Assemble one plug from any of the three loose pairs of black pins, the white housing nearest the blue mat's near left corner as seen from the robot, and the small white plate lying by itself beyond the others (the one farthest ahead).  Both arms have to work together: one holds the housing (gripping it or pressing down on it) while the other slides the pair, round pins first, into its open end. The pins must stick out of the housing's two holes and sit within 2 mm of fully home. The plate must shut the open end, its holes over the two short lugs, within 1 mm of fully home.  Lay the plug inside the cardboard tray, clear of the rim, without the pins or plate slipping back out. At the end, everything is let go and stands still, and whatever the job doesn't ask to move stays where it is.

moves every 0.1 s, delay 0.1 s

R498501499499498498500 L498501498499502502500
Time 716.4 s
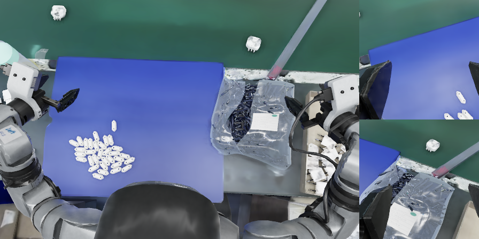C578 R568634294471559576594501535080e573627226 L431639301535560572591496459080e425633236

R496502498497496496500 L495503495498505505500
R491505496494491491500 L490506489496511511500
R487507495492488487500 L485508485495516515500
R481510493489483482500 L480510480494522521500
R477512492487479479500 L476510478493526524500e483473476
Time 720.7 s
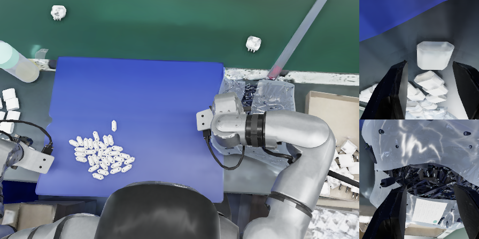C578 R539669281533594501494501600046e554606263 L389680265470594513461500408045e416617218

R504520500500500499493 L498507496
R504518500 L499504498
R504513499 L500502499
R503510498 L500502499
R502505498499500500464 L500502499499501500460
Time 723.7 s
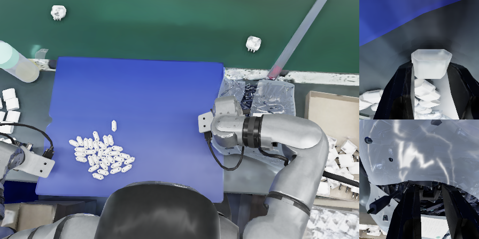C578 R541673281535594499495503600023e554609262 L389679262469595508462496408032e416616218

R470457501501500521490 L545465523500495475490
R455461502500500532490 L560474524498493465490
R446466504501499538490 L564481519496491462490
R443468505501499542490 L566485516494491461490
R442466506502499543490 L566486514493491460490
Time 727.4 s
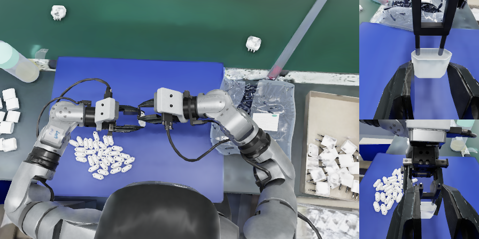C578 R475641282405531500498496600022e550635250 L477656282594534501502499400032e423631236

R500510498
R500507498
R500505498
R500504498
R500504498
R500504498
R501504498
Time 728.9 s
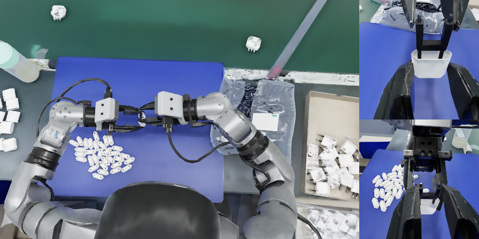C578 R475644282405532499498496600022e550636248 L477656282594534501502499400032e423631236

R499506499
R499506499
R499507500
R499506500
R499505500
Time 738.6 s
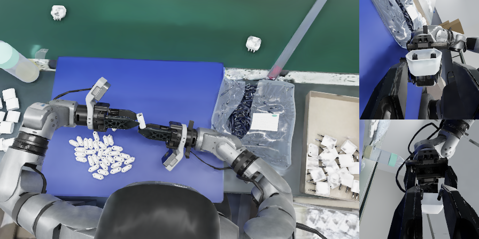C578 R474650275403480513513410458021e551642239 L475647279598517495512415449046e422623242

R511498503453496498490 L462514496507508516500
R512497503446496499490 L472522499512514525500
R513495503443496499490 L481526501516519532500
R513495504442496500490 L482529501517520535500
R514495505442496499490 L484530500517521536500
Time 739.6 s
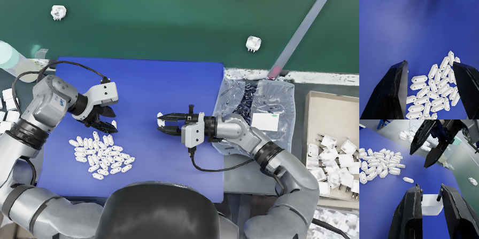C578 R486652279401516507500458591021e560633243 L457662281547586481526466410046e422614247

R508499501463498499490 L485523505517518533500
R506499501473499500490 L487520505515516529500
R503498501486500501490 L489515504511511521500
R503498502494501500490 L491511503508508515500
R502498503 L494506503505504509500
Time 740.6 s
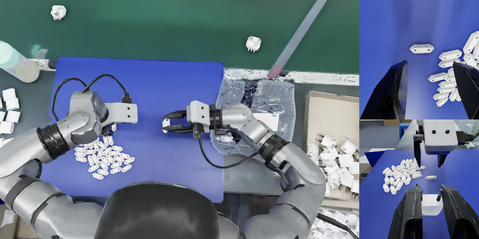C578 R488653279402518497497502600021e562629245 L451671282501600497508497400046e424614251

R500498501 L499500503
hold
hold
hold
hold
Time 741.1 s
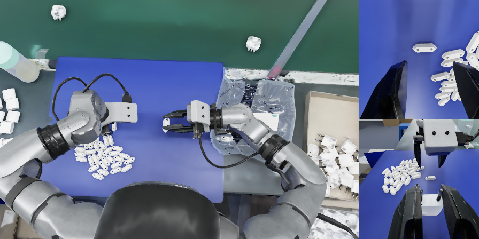C578 R488652279402518497497502600021e562629245 L451671283501600498508498400046e425615251

hold
L500505501
L500509502
L499517502500498500500
L499522502
L499522501
L499518501
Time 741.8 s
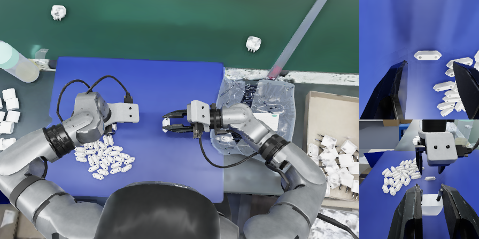C578 R488652279402518497497501600021e562629245 L451677284501600498510498400046e426618252

L499512500
L499508499
L499504499499500500481
L500502498499500500481
L500502497499500500488
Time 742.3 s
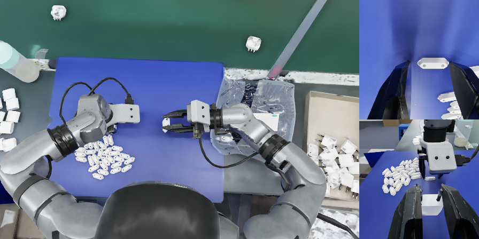C578 R488652279402518497497501600021e562629245 L451681284500600499510499401034e426620252

L501501497
L501501497
L501501497
L501501497
L500501498
L500501498
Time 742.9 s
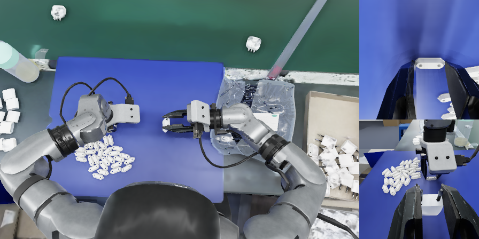C578 R488652279402518497497502600021e562629245 L451681284500600499510499401029e426620252

L500501498
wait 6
L500499499
L500496499
L500492499499504500500
L501489501501509500500
L502490505502517500500
L504492507504523500500
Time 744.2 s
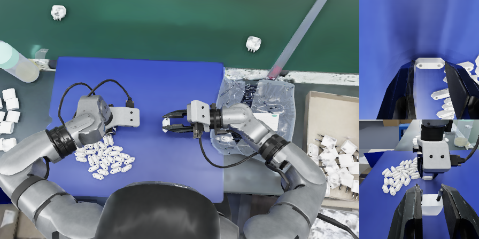C578 R488652279402518497497502600021e562629245 L451680281501600495503495400029e426619251

L503498508504519500500
L501503507504513500500
L501503509504507500500
L500502508503503500500
L500500509503501500513
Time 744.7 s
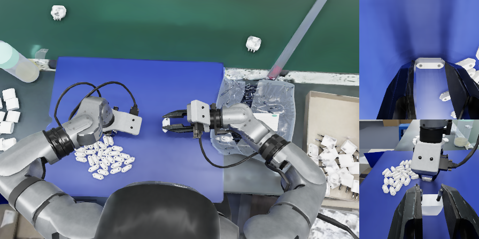C578 R488652279402518497497502600021e562629245 L452681281500600495482495402029e425618251

L501500508504500500513
L501500509505500500509
L501500508504500500500
L501500508504500500500
L501500508504500500500
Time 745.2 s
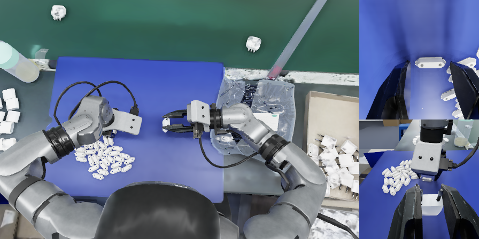C578 R488652279402518497497502600021e562629245 L452681281500600495481495402040e425617251

L501500508504500500500
L501500507504500500500
L500496507504500500500
L499493508504500500500
L497484506504498496500
L494475505504495492500
L494477504507489481505
L497484503509485472505
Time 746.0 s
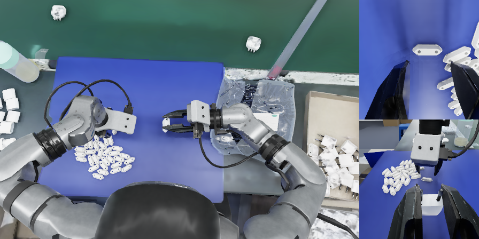C578 R488652279402518497497502600021e562629246 L449677281505600496485497401042e422614247

R494502501500501499490 L497487504511481465507
R488503502500502498490 L499484509514479462505
R472507502500504495490 L498482512515478461506
R460511501500505492490 L496481513515477462500
R446515502499508489490 L493481514515477463506
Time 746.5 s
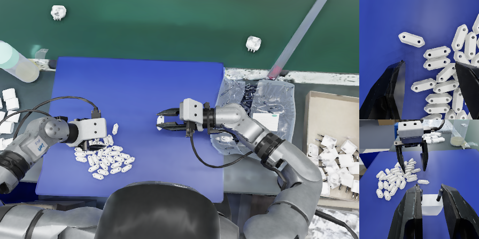C578 R482652281402520501502502600021e558630248 L446677275550586510516503401052e416608234

R439518504499510487490 L488482512515477464500
R438520504499510486490 L487484510513479468505
R442522506499510485490 L486486507511481473500
R457526506500508488490 L486488508509486482500
R468529504500506491490 L488491508507489488500
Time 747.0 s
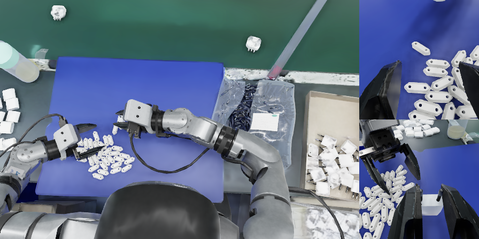C578 R455657282407535513514503599021e541633255 L444673275578550538545498411059e416615228

R483524504501503495490 L490492508505494495500
R489516502501501497490 L492495506503496499500
R495508500 L494496506502498501500
R496503498 L495497505
R497501497 L495498505
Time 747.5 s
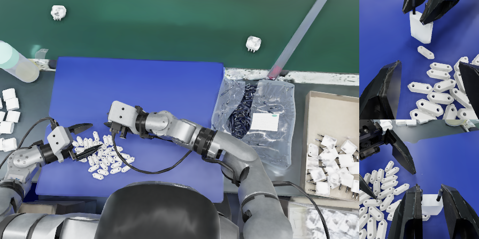C578 R449665284410541517520503598021e531634255 L443672275579542544550497413059e417619227

R497500497 L495498505
R497500496 L495498504
R497500496 L497498503
R498500497 L498498502
R499500498 L499499502
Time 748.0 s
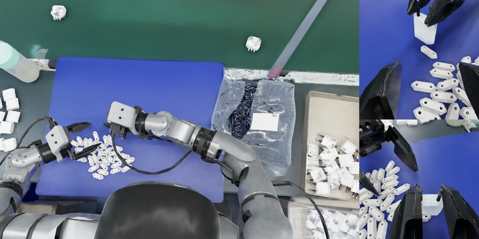C578 R449665284410541517519502598021e531634255 L442671276578542546551498414059e417619227

hold
hold
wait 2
R500502496501500502490
R501506491501500503490
R501509492501500503490
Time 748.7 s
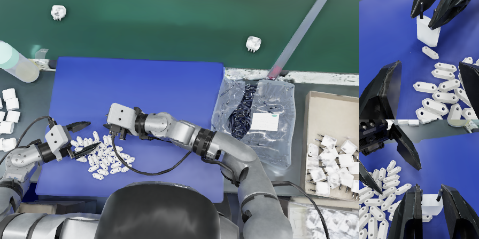C578 R449666283410540517519501598021e531635255 L442671277578542546551499414059e417619227

R502510496
R501508499
R501506499
R501504499
R501503500
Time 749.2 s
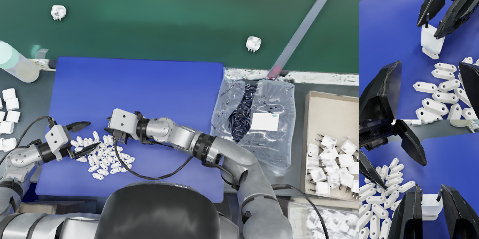C578 R449668281409537517518500598021e531637253 L442671277578542546551499414059e417619227

R501503500
R501502500
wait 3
R500503499
R500506499
R500507500
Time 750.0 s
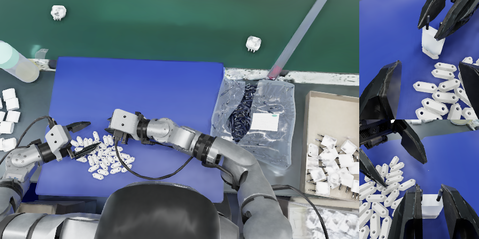C578 R449669281409538517519501598021e531637252 L442671277578542546551499414059e417619227

R500506500
R501504500
R501503500
hold
hold
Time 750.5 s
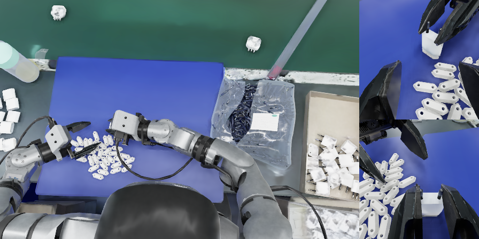C578 R449671281409537517519501598021e530638252 L442671277578542546551499414059e417619227

hold
hold
R500501500500500499514
R500501500500500499508
R499500500
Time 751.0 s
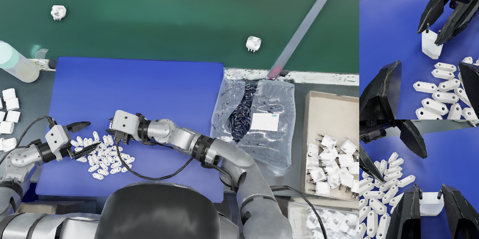C578 R449671281409538517519501598027e530638252 L442671277578542546551499414059e417619227

hold
hold
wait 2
R500501499
R500503499500500498500
R500504499
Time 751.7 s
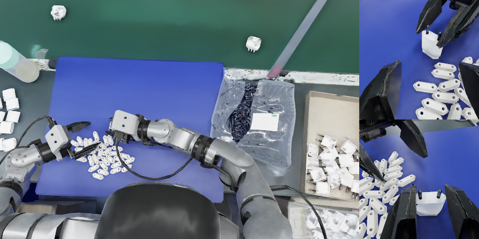C578 R449671281409539517519501598029e530637252 L442671277578542546551499414059e417619227

R501505499
R501504499
R502505500
R503505500499499499500
R503505500499497499500
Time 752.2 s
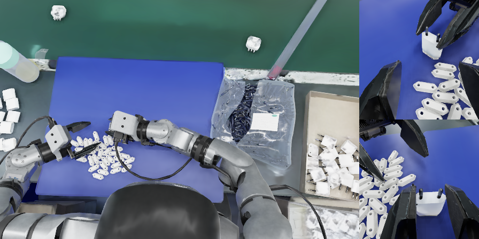C578 R449672281410539517518500598029e530637252 L442671277578542546551499414059e417619227

R504506500499501498500
R504506501499505498500
R504506500499504498500
R505507500499500498500
R505507500499497498500
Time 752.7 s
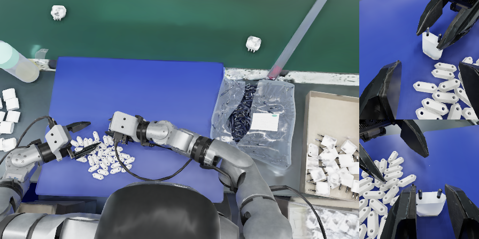C578 R449672281410539518519500598029e530638252 L442671277578542546551499414059e417619227

R505508500499496497500
R505509501499501497500
R504509502499506497500
R505510501499504497500
R506511500499500496500
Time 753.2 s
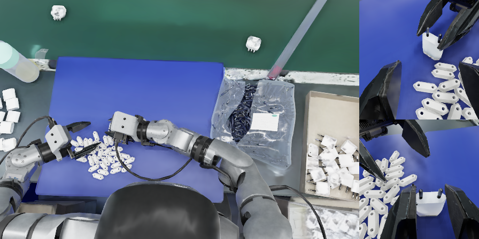C578 R448672281409539517518500598029e530638252 L442671277578542546551499414059e417619227

R507511500499499496500
R507511501499500496500
R507511501498501496500
R507511501498501496500
R507511501498501496500
R506510501499501497500
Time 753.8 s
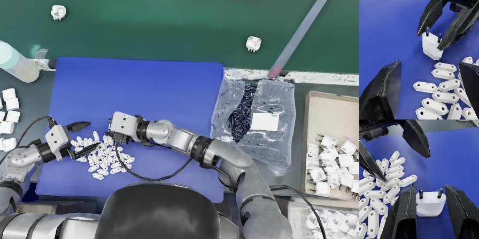C578 R448671280409538516517500598029e530638252 L442671277578542546551499414059e417619227

R505510501499501497500
R504508500499501497500
R504508500499501497500
R505508499498501497500
R505508500498501497500
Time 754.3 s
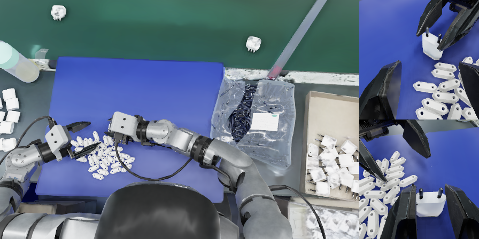C578 R448672280409538516517499599029e529638252 L442671277578542546551499414059e417619227

R505508500498501497500
R505508500499501497500
R505508500499501497500
R505508500499501497500
R505508500499501497500
R505508500498501497500
R503506500499501498500
R502503500
R501502501499501499500
R500500500
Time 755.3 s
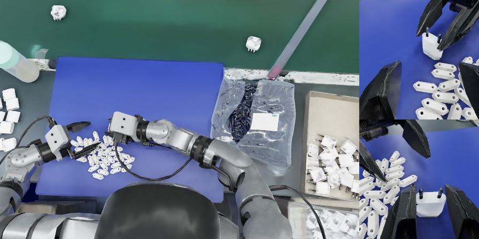C578 R448672280409539516518500598029e529638252 L442671277578542546551499414059e417619227

R501499501
R501498501
R501496500
R501494501
R500494501
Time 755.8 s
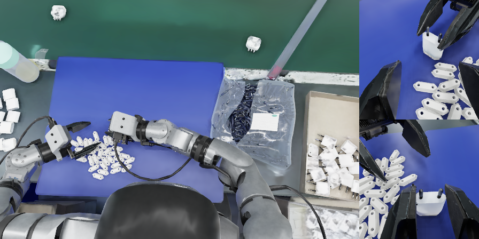C578 R449671280410541516518500598029e530637252 L442671277578542546551499414059e417619227

R499495500
R499495501
R498495501
R498495501
R499496501
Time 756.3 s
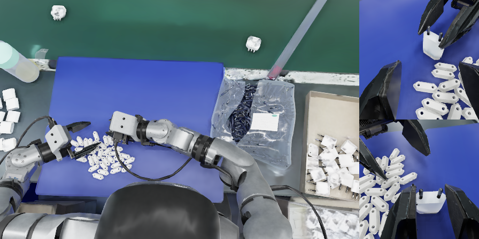C578 R449671280411542516518500598029e530637252 L442671277578542546551499414059e417619227

R499496501
R498496501
R498497501
R497496500
R498496500
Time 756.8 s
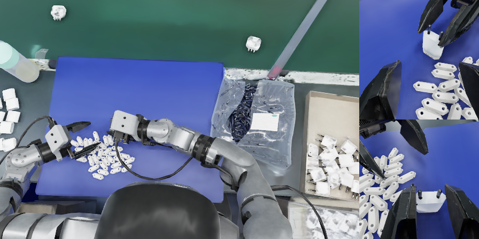C578 R450671281411542517519500598029e531637252 L442671277578542546551499414059e417619227

R498497500
R498497499
R498497499
R499498499
hold
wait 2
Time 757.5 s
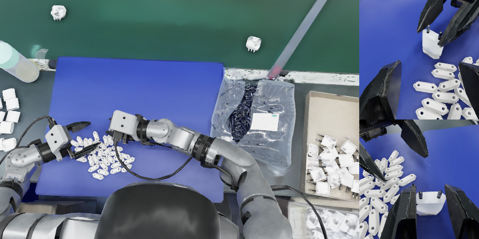C578 R449671281410541517518500598029e530637252 L442671277578542546551499414059e417619227

hold
R500501500
R500501499
R500503500
R500505500
R500506500
R501506499
R501506498
R502506498
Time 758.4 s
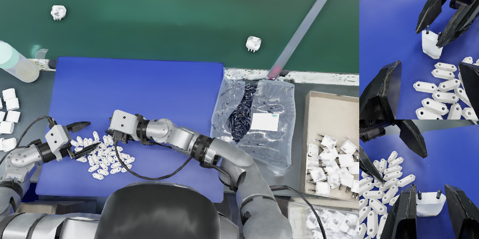C578 R449671281410540517519501598029e530637252 L442671277578542546551499414059e417619227

R502506498500498499500
R503506498500496499500
R503507498500500499500
R503506499501504498500
R503507498500503498500
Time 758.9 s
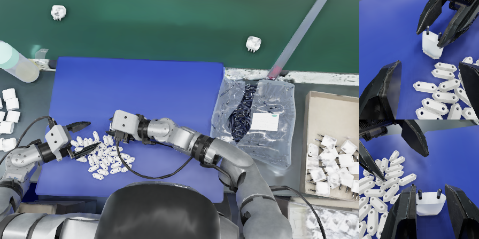C578 R449672281409539516518501598029e530637252 L442671277578542546551499414059e417619227

R502506498500499498500
R501505498500496498500
R501505498501495498500
R502506498501500498500
R502507499500504498500
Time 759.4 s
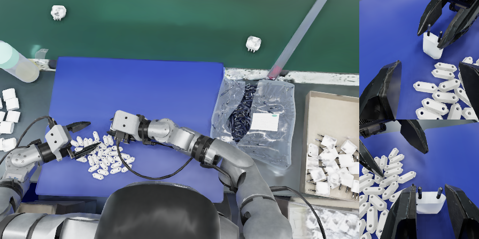C578 R449672281410540516518501598029e530638252 L442671277578542546551499414059e417619227

R503508498500503497500
R503508498500499497500
R503507498500498497500
R503508498500498497500
R503508498500499497500
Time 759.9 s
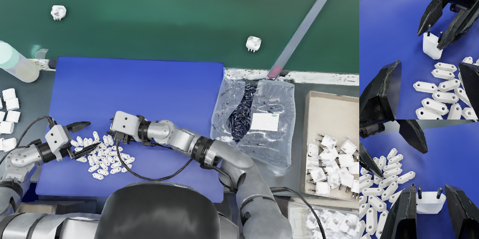C578 R449672281410540518519501598029e530638251 L442671277578542546551499414059e417619227

R503508498500499497500
R503508499
R503507499
R503507499
R503506499
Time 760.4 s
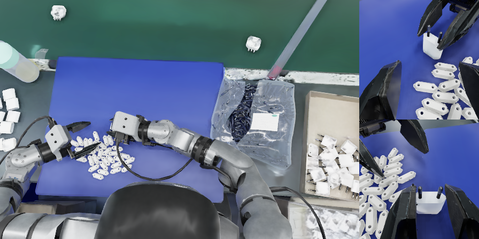C578 R449673281410539517518500598029e530638251 L442671277578542546551499414059e417619227

R503506499
R503506499
R503506499
R503506499
R503506499
R503506499
R503506499
R501503499499500499500
R498501500499500500500
R498499500
R499498499
R501498499500500501471
R501498499500500503471
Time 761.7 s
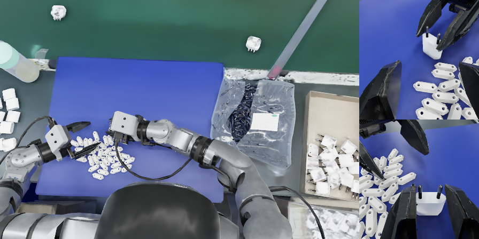C578 R449672281410540517518500598025e529638251 L442671277578542546551499414059e417619227

R500495500500501503480
R500492500500500502480
R500488500500500501480
R499484500
R497481501500500503490
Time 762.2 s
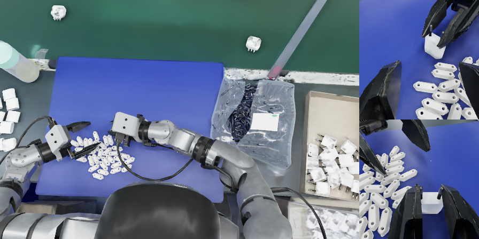C578 R450673280410541516518500598021e531638251 L441671277578542546551499414059e417619227

R495478501500500504490
R495476502500500505490
R496477502501501505490
R496481502501501505490
R495484501501500504490
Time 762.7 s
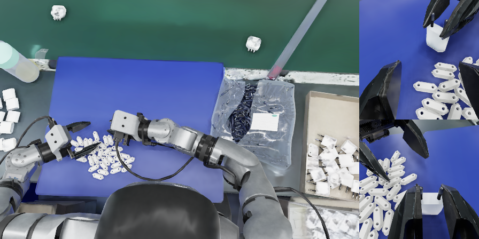C578 R450669280411542517518500598021e533637252 L441671277578542546551499414059e417619227

R495487502500500504490
R496487502500500504490
R496487502500500505490
R496488502501500505490
R496490502501500504490
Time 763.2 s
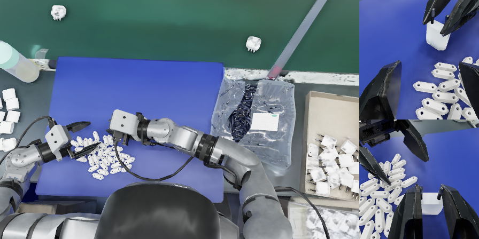C578 R450667280410541517519500598021e533637253 L441671277578542546551499414059e417619227

R497493501
R498497500
R499498499
hold
hold
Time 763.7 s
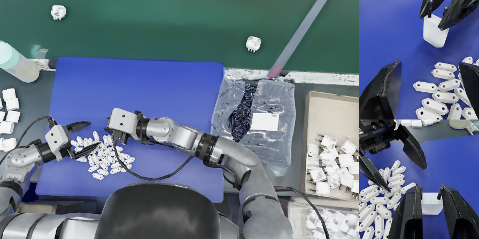C578 R449665281409538517518500598021e533637253 L441671277578542546551499414059e417619227

hold
hold
R505496500
R510492500
R523480500500500499490
R534471500
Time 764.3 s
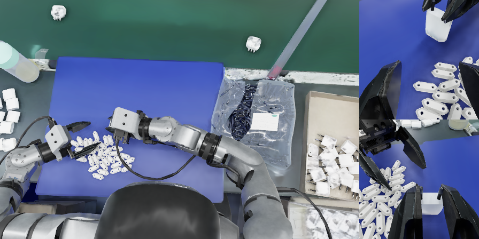C578 R452663281409538517518500598021e536635253 L441671277578542546551499414059e417619227

R553472498500499492490
R564477495500499486490
R575487494500498480490
R578491493499498478490
R581494495499499477490
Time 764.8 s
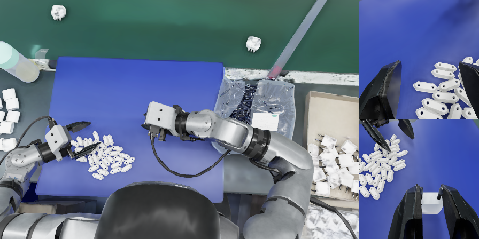C578 R479655281418555518518496598021e557625252 L441671277578542546551499414059e417619227

R581494496500499477490
R582494497500499477490
R583494499501499477490e528463466
R584496503503500477490e521468463
R585498506504501477490
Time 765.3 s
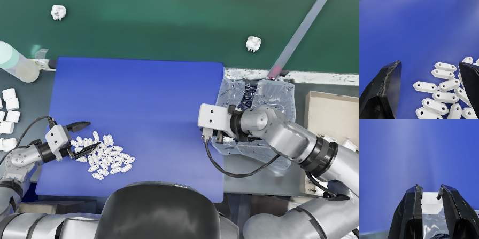C578 R516653278442580515515493599021e574606241 L441671277578542546551499414059e417619227

R588499509505503476490
R590502511505504476490
R591505512505505477490
R593508512505506477490
R596508512505507477490
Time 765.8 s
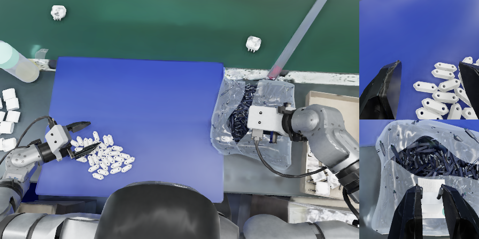C578 R551654279471594520513484598021e578596229 L441671277578542546551499414059e417619227

R598508511505508476490
R598508510505508476490
R599508509505508475490
R591516507505508477490
R584523503504508479490
